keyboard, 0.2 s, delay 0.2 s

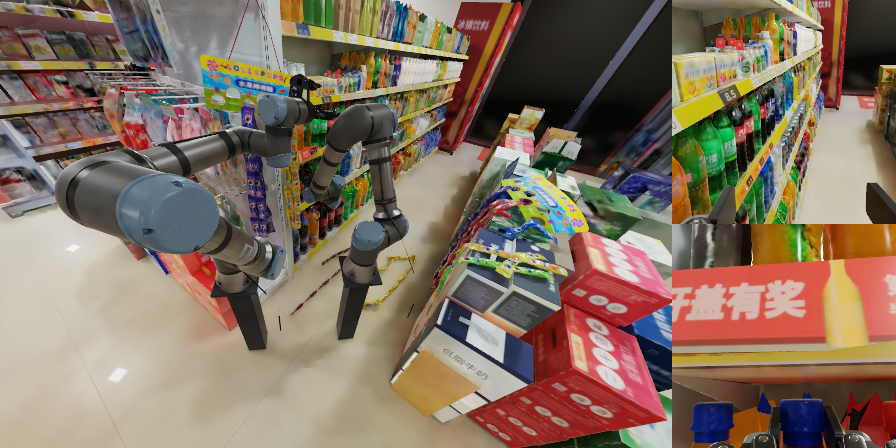R -192 549 1122, -81 -37 46, 49 0 87, 32. L -43 207 913, 38 19 91, 92 0 -39, 88. Camera 1346, 6 63 77, 100 -9 0

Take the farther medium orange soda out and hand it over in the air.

R> d10 s7 x32
